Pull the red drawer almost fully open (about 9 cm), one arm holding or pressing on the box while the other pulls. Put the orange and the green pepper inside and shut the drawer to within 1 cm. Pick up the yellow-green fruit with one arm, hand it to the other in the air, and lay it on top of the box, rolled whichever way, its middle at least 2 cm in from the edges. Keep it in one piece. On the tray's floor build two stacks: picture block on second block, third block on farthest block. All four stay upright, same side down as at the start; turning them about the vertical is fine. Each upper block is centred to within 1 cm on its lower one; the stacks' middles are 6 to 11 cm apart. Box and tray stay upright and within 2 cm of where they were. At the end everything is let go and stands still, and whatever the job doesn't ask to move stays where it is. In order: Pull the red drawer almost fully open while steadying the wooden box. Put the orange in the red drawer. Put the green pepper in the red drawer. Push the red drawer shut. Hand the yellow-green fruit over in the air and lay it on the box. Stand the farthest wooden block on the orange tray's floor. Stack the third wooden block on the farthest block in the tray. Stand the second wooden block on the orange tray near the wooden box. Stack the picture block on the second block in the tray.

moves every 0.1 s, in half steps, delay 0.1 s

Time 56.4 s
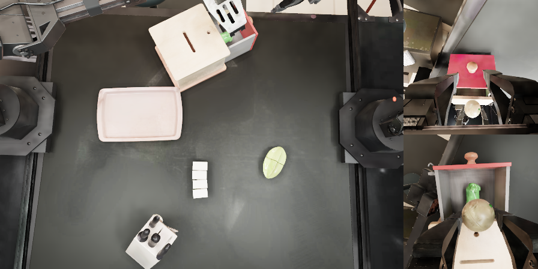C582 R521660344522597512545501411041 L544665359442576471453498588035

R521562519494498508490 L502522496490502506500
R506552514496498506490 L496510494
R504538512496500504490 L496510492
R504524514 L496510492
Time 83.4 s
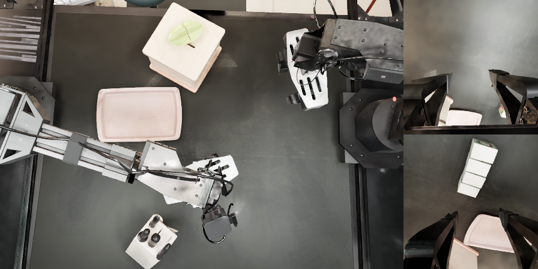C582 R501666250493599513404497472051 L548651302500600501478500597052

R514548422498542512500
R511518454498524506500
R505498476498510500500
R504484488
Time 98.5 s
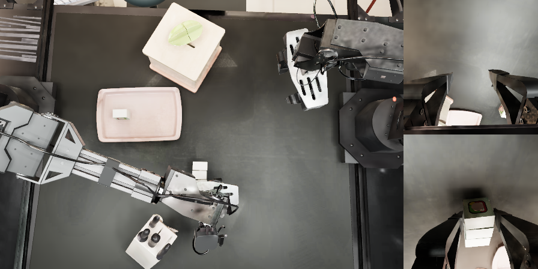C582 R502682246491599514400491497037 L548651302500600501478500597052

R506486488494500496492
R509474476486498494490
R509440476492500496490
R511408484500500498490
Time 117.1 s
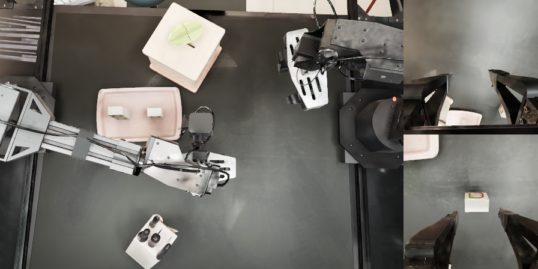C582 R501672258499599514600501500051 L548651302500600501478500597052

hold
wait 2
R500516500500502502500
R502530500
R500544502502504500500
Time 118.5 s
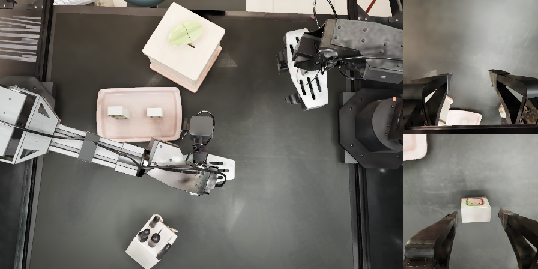C582 R502680257501599513600499498051 L548651302500600501478500597052

R496514502
R498508502
R500504502
hold
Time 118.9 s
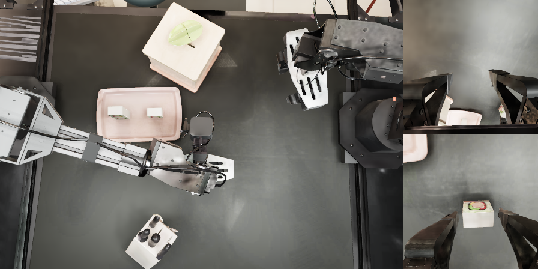C582 R501682258500599514600500498051 L548651302500600501478500597052

hold
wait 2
R500500500500500500492
R500498498498500500492
R500500500500500500484
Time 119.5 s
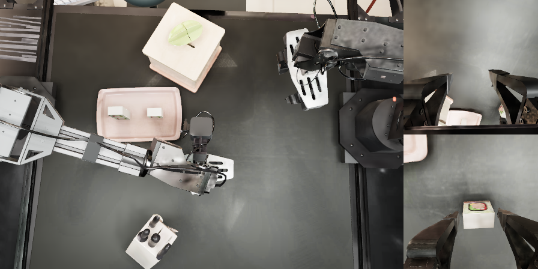C582 R501682258500599514600500498045 L548651302500600501478500597052

R500500498500500500484
R500498500500500500484
R502498500500500500484
R500500498500500500492
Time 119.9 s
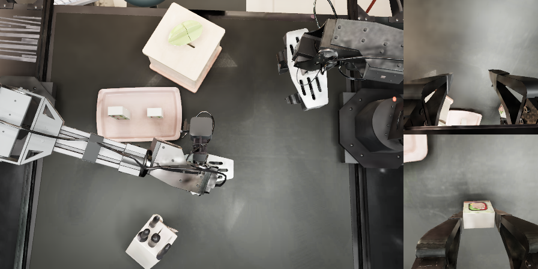C582 R501682258500599514600501498036 L548651302500600501478500597052

R500498498500500500492
R504480500498500498492
R508462498498500494490
R498432506498500496490
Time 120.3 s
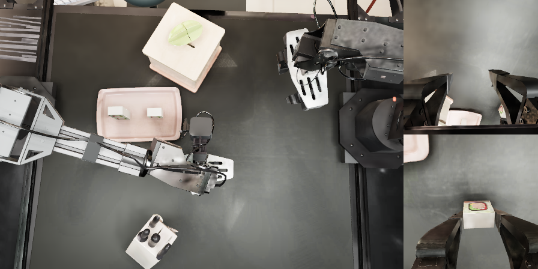C582 R501682258499599514600501498036 L548651302500600501478500597052

R488404512500500500490
R465408547
R442428578500496496490
R429448600500494496490
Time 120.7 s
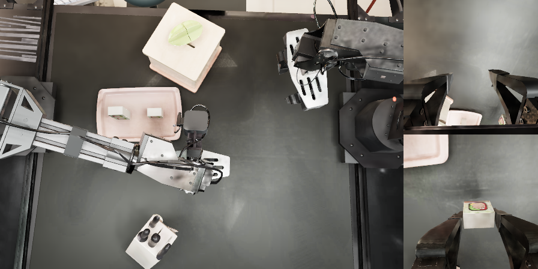C582 R494670263498599514600502498036 L548651302500600501478500597052

R421458606500494496490
R419464607
R417466603500496498490
R425482592
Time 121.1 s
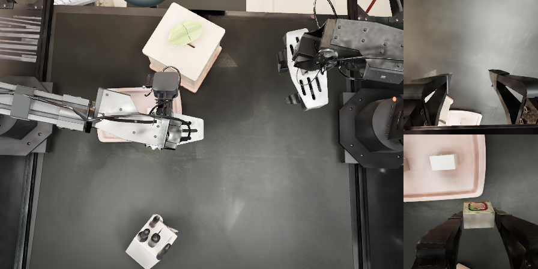C582 R481663281498599514600502500036 L548651302500600501478500597052

R433496582
R456522553
R479540529
R492534510
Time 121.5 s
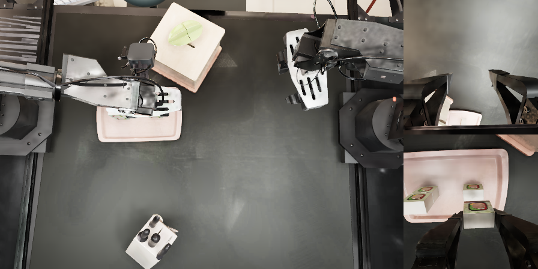C582 R472665291499599514600501502036 L548651302500600501478500597052

R496518506
R494512506
R496510506
R496510506
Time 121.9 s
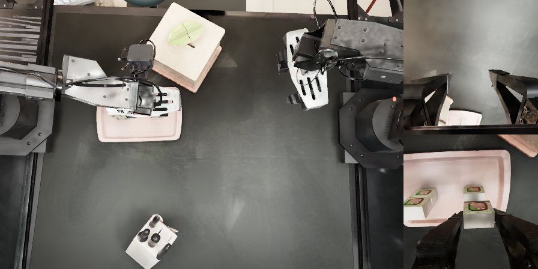C582 R472666291500599514600500502036 L548651302500600501478500597052

R496510506
R496508504
R498504504
hold
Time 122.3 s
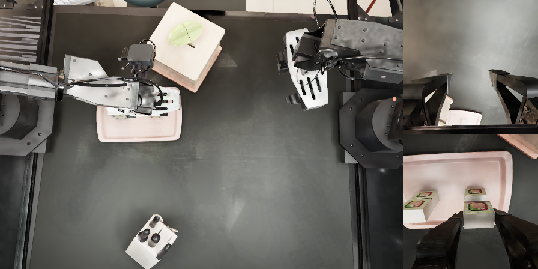C582 R472667291499599514600501501036 L548651302500600501478500597052

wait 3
R500510498504498500490
R500520498506496500490
R500522496
R500518494
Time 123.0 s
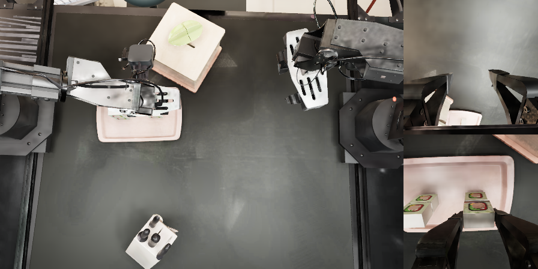C582 R472670293498599516600501503036 L548651302500600501478500597052

R500512492
R500512494
R500508492
R498504492
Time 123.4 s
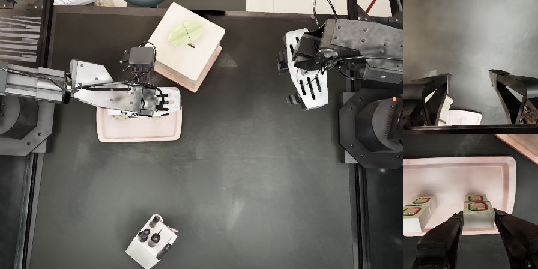C582 R472672293499599516600501503036 L548651302500600501478500597052

R498502492
R500500492
R500500492
R500500492
R500500494
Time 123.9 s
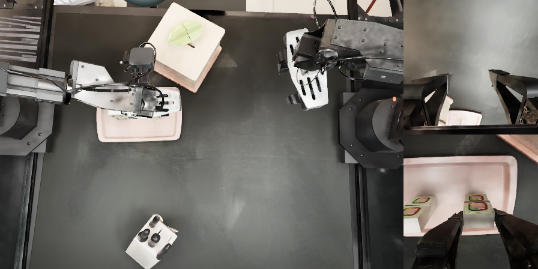C582 R472672292498599516600501503036 L548651302500600501478500597052

hold
hold
hold
hold
R500498500500500500517
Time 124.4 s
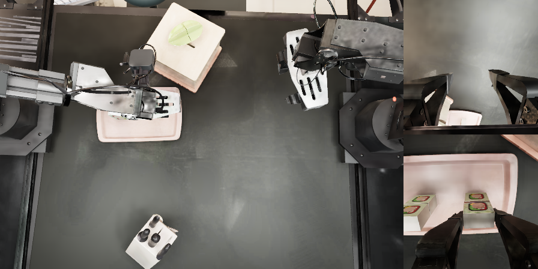C582 R472672292499599516600501503036 L548651302500600501478500597052

R500498502502500500517
R500498500500500500511
hold
hold
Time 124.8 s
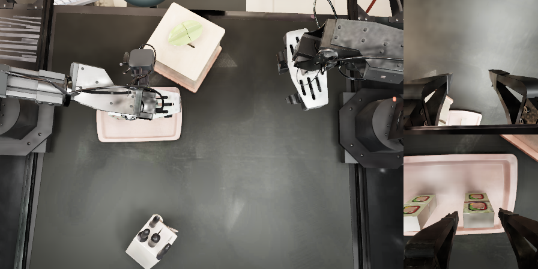C582 R472672292499599517600501503051 L548651302500600501478500597052

hold
R506480500500500494500
R510460502500500490500
R502426500500500494500
R496400500500500502500
R472390501
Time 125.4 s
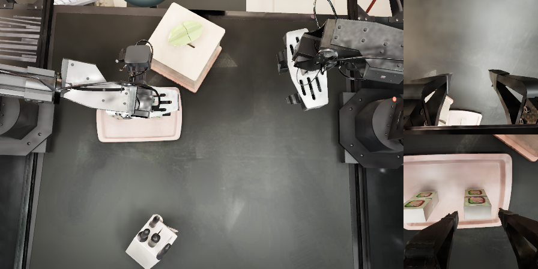C582 R471663291499599517600500504051 L548651302500600501478500597052

R450390498
R440424498
R436460498
R458488499
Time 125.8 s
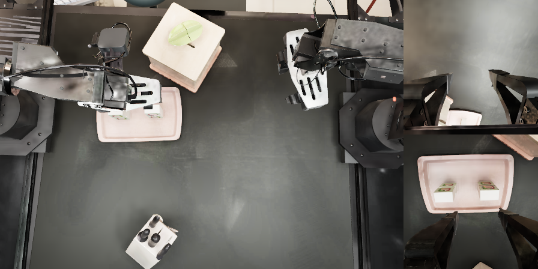C582 R461648291500599517600499504051 L548651302500600501478500597052

R480496499
R494500500
hold
hold
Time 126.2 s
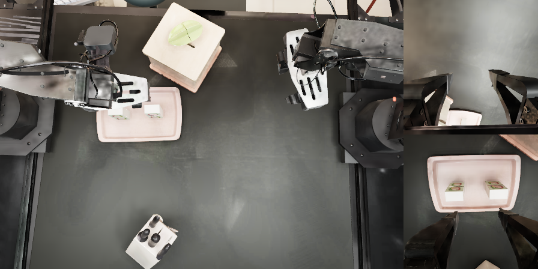C582 R460648292500599517600500504051 L548651302500600501478500597052

hold
hold
hold
hold
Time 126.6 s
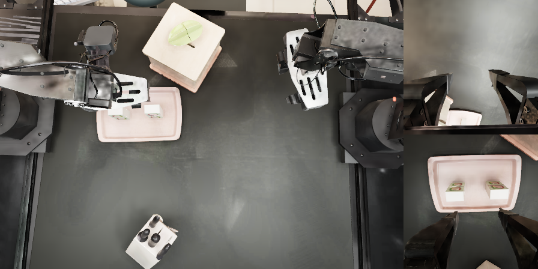C582 R459648292499599517600500504051 L548651302500600501478500597052

hold
hold
hold
hold
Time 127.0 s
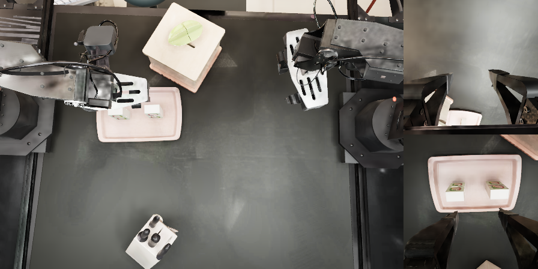C582 R459648292499599517600500504051 L548651302500600501478500597052

hold
hold
hold
hold
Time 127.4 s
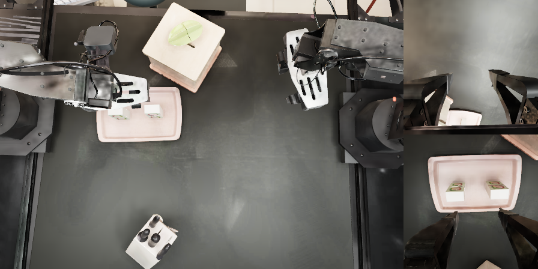C582 R459648292499599517600500504051 L548651302500600501478500597052

done
